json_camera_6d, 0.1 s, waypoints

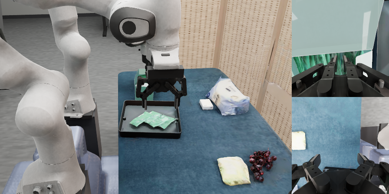R 45 28 800, 0 87 50, -100 4 -6, 85. L 20 -94 1425, 2 85 53, -15 53 -83, 14. Camera 722, -1 -87 -49
{"right": {"position": [0.045, 0.028, 0.800], "rotation": [0.072, 0.499, -0.864, -0.997, 0.037, -0.061], "gripper": 0.085}, "left": {"position": [0.020, -0.094, 1.425], "rotation": [0.988, 0.062, -0.141, -0.152, 0.529, -0.835], "gripper": 0.014}}

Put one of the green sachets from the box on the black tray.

{"right": {"position": [0.045, 0.028, 0.800], "rotation": [0.072, 0.499, -0.864, -0.997, 0.037, -0.061], "gripper": 0.085}, "left": {"position": [0.021, -0.089, 1.429], "rotation": [0.988, 0.063, -0.142, -0.154, 0.529, -0.834], "gripper": 0.014}}
